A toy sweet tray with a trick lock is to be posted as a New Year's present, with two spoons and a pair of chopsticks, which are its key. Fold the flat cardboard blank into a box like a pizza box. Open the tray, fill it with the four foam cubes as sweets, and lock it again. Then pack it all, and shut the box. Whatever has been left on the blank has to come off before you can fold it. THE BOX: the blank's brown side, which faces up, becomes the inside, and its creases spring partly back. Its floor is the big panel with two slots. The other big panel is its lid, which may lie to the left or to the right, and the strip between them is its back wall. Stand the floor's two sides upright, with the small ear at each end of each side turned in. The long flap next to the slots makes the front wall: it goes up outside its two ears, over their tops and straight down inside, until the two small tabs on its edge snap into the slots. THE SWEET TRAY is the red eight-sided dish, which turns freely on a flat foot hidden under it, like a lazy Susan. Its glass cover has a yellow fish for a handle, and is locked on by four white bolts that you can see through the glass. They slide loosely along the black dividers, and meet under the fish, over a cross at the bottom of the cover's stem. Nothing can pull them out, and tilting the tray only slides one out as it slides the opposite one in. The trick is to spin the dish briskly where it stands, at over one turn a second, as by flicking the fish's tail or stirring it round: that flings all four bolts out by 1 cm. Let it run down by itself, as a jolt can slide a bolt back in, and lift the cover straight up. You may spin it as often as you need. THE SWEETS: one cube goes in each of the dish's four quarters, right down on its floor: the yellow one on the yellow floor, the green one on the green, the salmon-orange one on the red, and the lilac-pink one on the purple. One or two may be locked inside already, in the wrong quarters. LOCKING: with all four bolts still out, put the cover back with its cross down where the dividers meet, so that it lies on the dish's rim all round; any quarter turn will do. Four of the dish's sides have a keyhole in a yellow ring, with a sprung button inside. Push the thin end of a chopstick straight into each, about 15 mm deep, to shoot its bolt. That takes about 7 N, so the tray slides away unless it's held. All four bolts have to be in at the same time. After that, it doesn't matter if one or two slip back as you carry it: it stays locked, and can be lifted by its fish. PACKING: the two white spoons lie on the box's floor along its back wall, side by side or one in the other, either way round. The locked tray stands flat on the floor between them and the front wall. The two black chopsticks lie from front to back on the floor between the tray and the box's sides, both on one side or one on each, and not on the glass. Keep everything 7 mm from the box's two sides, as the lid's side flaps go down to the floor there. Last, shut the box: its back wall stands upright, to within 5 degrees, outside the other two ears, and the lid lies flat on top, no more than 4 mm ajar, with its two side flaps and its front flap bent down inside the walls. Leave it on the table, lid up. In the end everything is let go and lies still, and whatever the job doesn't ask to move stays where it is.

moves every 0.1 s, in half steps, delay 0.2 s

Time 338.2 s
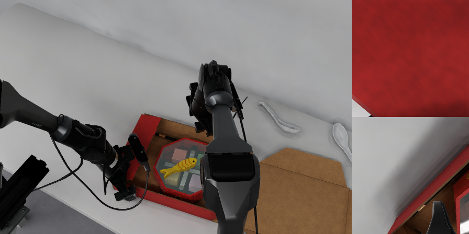C553 R511718415490598519535521409045 L465744384523597509538499408100

R443490511512448481500
R439490513513450483500
R433490512513450483500
R423490514513450483500
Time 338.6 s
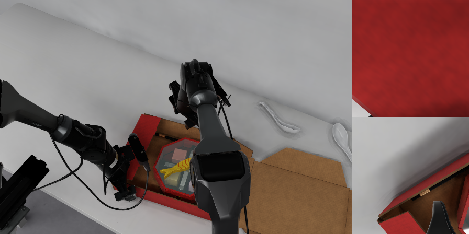C553 R502717417493597522559522423045 L465744384523597509538499408100

R414492515515450483500
R437494511511464489500
R435494511511466489500
R427494512513464489500
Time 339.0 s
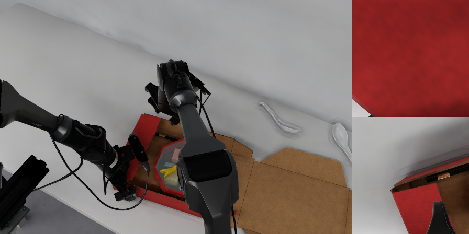C553 R491716418494597525576521439045 L465744384523597509538499408100

R435494509511468489500
R427502508511466489500
R423508510511462487500
R439508507509468489500
